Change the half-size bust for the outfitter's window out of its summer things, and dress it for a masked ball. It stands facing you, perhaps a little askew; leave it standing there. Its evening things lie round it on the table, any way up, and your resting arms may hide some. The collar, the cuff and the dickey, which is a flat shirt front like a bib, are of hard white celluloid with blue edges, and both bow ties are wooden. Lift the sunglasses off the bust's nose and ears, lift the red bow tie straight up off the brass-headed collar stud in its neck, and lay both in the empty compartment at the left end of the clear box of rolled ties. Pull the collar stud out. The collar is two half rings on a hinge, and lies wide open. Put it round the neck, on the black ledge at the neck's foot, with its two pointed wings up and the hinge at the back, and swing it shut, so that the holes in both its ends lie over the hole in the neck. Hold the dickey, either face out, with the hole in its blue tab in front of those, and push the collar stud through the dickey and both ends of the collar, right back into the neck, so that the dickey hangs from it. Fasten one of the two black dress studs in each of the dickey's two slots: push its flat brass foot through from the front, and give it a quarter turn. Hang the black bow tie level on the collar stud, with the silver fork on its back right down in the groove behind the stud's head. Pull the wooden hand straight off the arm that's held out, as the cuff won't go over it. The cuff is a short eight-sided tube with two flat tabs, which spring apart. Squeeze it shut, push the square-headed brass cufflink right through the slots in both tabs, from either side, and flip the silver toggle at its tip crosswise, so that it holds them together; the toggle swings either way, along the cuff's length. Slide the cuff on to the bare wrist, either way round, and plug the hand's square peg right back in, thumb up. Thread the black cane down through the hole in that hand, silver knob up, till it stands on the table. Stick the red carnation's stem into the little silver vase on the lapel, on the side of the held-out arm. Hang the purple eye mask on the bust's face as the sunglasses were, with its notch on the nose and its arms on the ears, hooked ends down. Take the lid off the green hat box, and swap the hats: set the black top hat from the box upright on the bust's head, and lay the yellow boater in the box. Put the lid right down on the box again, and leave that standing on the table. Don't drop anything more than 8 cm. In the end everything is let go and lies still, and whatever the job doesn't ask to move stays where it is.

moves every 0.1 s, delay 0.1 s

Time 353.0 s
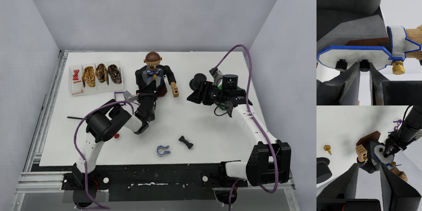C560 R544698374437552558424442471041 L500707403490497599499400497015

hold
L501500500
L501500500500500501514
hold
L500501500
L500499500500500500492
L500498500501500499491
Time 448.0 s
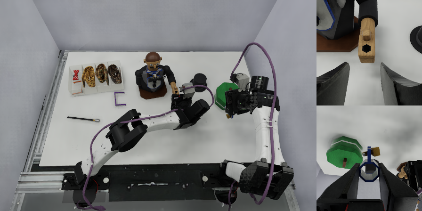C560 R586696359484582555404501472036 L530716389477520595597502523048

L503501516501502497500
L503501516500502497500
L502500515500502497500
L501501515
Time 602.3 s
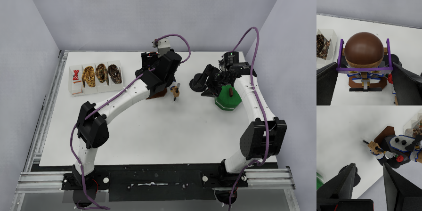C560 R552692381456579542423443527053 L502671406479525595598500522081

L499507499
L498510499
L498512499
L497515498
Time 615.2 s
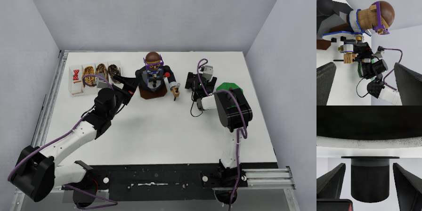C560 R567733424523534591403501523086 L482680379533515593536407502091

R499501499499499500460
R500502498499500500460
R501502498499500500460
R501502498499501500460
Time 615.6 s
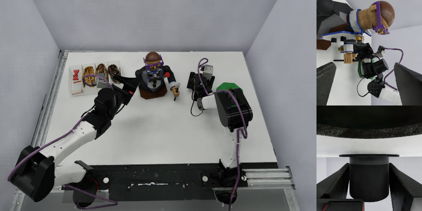C560 R566732424521533592403501522070 L482680379533515593536407502091

R501502498
R501502498
R500502498
R500502498
R500502498
R500502498
R500502498
R500502498
R500502498
R500502498
R500502498
R500502498
R500502498
R500498498
R500496497
R500489497498500500490
R500482497
R500472499
R499463502502500500490
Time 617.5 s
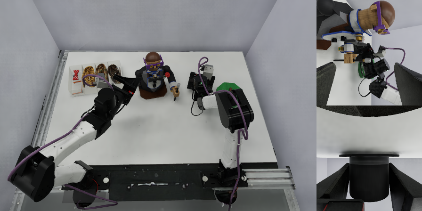C560 R567732423522537590403502523070 L482680379533515593536407503091

R498464506505500501490
R497466510507500501490
R497470512509500502490
R497472512509500502490
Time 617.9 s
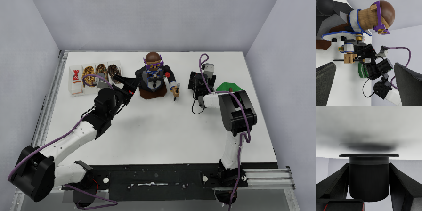C560 R567730420522541588403504522070 L482680379533515593536407503091

R497471513510500502490
R496471513510500502490
R497471512509500502490
R497474511509500502490
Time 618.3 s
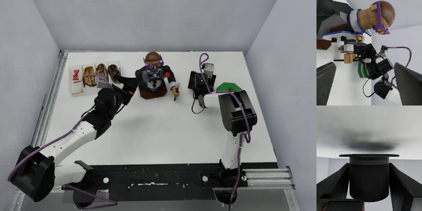C560 R567729421522540589403504522070 L482680379533515593536407503091

R498481508507500501490
R499491504504500501490
hold
R501504499
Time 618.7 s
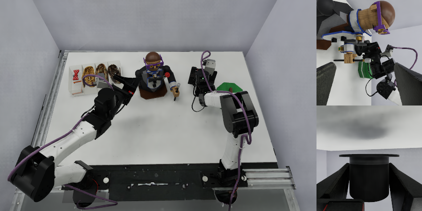C560 R566722424521533592403500523070 L482680379533515593536407503091

R500505499
R500505499
R501504499
R501504499
R500504499
R500504499
R500504499
R501504499
R500501498498499499490
R500498497498498499490
R499489496497496499490
R499481495497495498490
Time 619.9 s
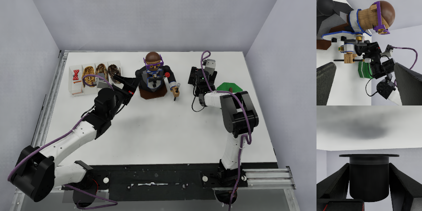C560 R566722424521534592403501523070 L482680379533515593536407503091

R498463494497492499490
R497446495498489499490
R493434494499487499490
R489431493498485499490
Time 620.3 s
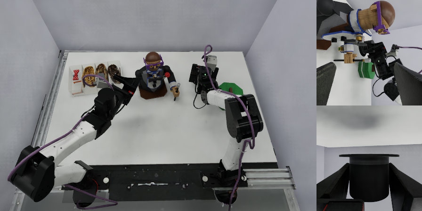C560 R566712423517535592402501518070 L482680379533515593536407503091

R478438490496482498490
R469446488495481498490
R459455486493480497490
R452459484493479497490
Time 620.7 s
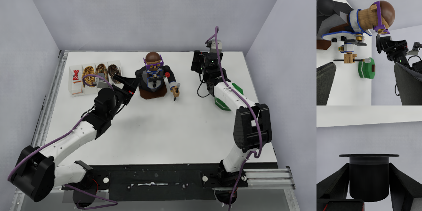C560 R561688423506531595400499506070 L482680379533515593536407503091

R444459483494478497490
R443458482494478497490
R444458483495479497490
R444460484496480498490
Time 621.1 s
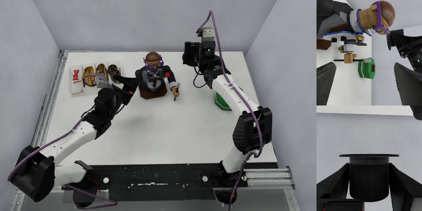C560 R546672421489532594401500488070 L482680379533515593536407503091

R447476487495482497490
R449495490493484496490
R453509493491486495490
R453513494492487495490
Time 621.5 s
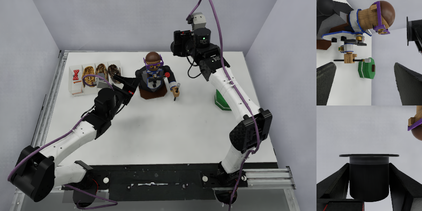C560 R530655418475528593404500474070 L482680379533515593536407503091

R452509494494488496490
R451505493495489497490
R450504493496489497490
R452505494497490497490
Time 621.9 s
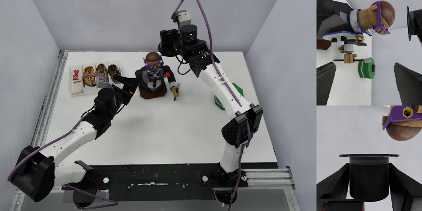C560 R516654416466531589407500464070 L482680379533515593536407503091

R462510496496492497490
R468511497496493497490
R474510499497494497490
R480509499497495497490
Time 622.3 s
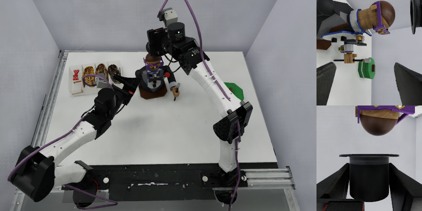C560 R504652415459531586410500457070 L482680379533515593536407503091

R486511498498496498490
R491514499498497498490
R494518499498498498490
R495521500498498498490
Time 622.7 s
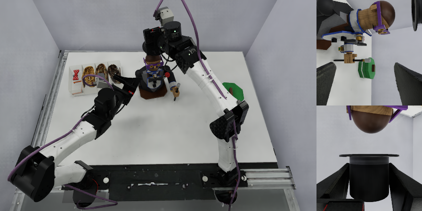C560 R500652415458531585410500455070 L482680379533515593536407503091

R495521500499498498490
R495514499
R496507498
R496502497502498501490
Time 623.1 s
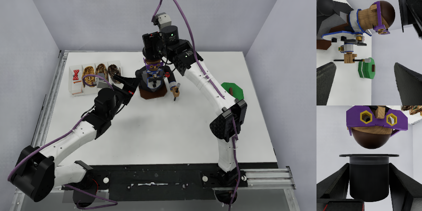C560 R500660416459535584410501455070 L482680379533515593536407503091

R497501496502498501490
R498499495503498501490
R498498495503498501490
R498495494503498501490
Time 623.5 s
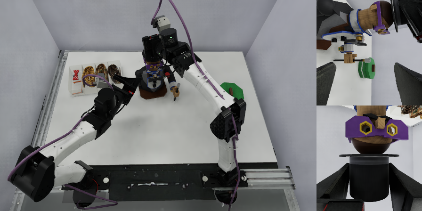C560 R500663416459536584410501455070 L482680379533515593536407503091

R498491495503498501490
R498490495503498501490
R499491495502498501490
R499491495502498501490
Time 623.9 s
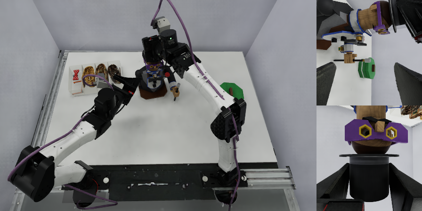C560 R500664416459536584411501455070 L482680379533515593536407503091

R499492495502498501490
R499494496
R499499498
R498503500
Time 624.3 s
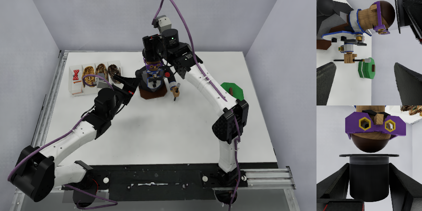C560 R500660415458533584411501455070 L482680379533515593536407503091

R498506501
R498505501
R499505501
R498505500
R499505501
R499505501
R499505501
R499504501
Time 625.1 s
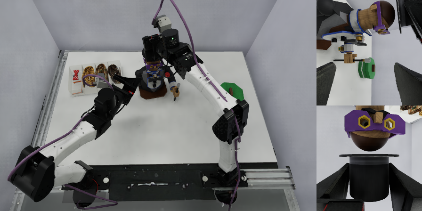C560 R500660415457533584411501454070 L482680379533515593536407503091

R499506501
R499507501
R499509501
R499511501
R499510501
R499507501
R499504501
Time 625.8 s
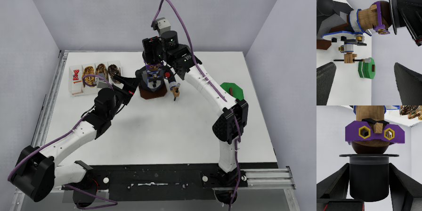C560 R500664415457535583411501454070 L482680379533515593536407503091

R499502501
R499501501
R500502500
hold
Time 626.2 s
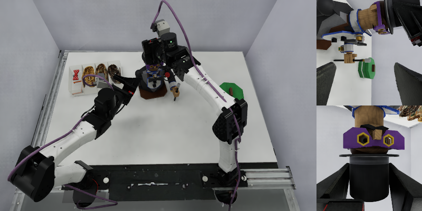C560 R499666415457535583411501454070 L482680379533515593536407503091

hold
hold
R501502500
hold
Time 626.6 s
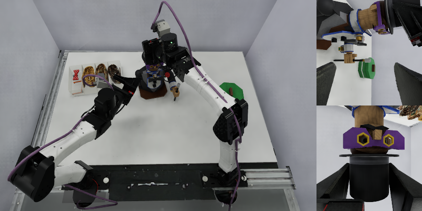C560 R499666415457534584411501454070 L482680379533515593536407503091

hold
R501502500
R501502500
hold
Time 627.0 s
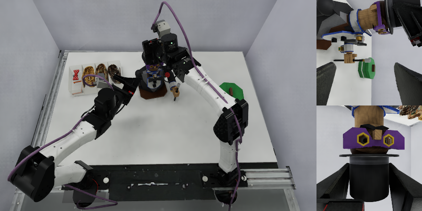C560 R499666415457533584411501454070 L482680379533515593536407503091

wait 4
R500502500500500500514
hold
hold
R500497500500500500492
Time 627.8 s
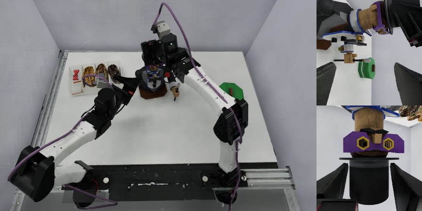C560 R499667415457534583411501454082 L482680379533515593536407503091

R500494500501500500490
R500494500501500500493
R501494500
R501494501
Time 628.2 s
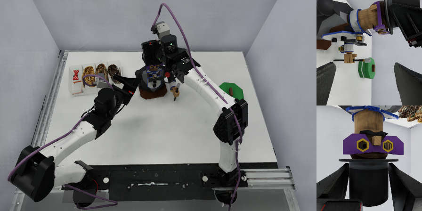C560 R499668415457534583411501454073 L482680379533515593536407503091

R501494501
R501495501501500500519
R501497500500500500519
R501501500499500500514
hold
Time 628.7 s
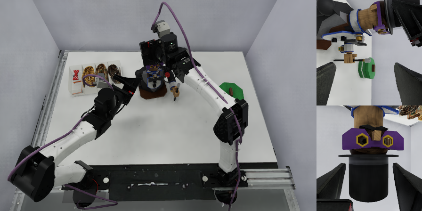C560 R499666415456533584411501454091 L482680379533515593536407503091

hold
hold
R502500497
R503499495
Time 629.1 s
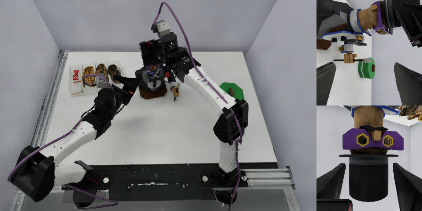C560 R499666415457533584411501454092 L482680379533515593536407503091

R504498492
R506496489
R509495485
R511493481
R512492478
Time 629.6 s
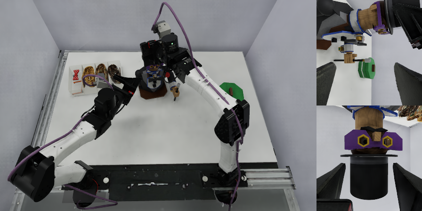C560 R500666413457534583411501454092 L482680379533515593536407503091

R511492478
R510495479
R507498483
R506502485
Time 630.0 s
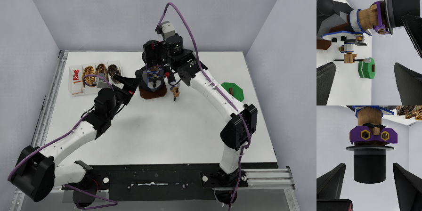C560 R503662408456532584412501453092 L482680379533515593536407503091

R506503487
R506504487
R507502486
R507500486
